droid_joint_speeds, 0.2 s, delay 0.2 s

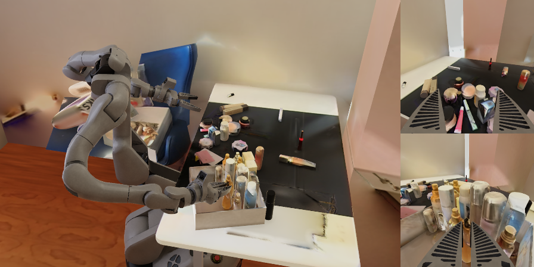R joints -142 -46 39 -118 42 -7 39, 414 -320 119, 73 55 -41, 60 -80 0, 17. L joints 162 31 -18 -166 -33 16 26, 367 250 200, 94 -2 -35, -1 -100 1, 119. Camera 123 -1543 1248, 12 82 -56, 99 -14 0

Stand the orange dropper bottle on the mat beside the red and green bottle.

[-0.31, 0.13, 0.58, -0.35, 0.22, -0.26, 0.14, 0.93, 0.00, 0.00, 0.00, 0.00, 0.00, 0.00, 0.00, 0.01]
